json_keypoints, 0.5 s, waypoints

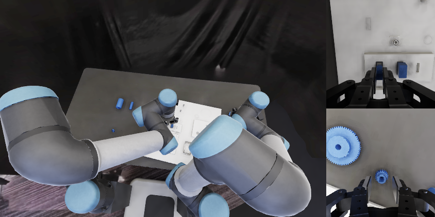R 421 -414 51, 0 0 -100, -96 -29 0, 31. L 393 -40 53, 0 0 -100, -13 -99 0, 9. Camera 40 -42 951, 44 3 -90, 10 -100 2
{"right": {"points": [421.3, -413.9, 171.4, 445.5, -406.9, 51.3, 396.9, -421.8, 51.4]}, "left": {"points": [392.7, -39.5, 172.8, 391.3, -54.2, 52.8, 395.1, -25.7, 52.8]}}

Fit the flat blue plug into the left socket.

{"right": {"points": [421.5, -413.8, 171.6, 445.6, -406.9, 51.6, 397.2, -421.7, 51.7]}, "left": {"points": [393.0, -40.0, 169.5, 392.0, -50.1, 49.5, 394.6, -30.2, 49.5]}}
